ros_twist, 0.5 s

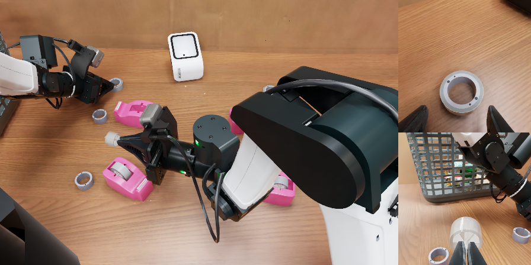R 291 116 121, 27 96 -1, 96 -27 -1, 3. L 550 238 36, 69 -44 -57, -52 -85 2, 46. Camera -22 -31 545, 63 1 -78, 2 -100 0

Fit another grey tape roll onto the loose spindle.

right_twist: {linear: {x: 0.000, y: 0.000, z: 0.000}, angular: {x: 0.00, y: 0.00, z: 0.00}}
right_gripper: {position: 0.000}
left_twist: {linear: {x: 0.000, y: 0.002, z: 0.001}, angular: {x: 0.00, y: 0.00, z: 0.00}}
left_gripper: {position: 0.046}
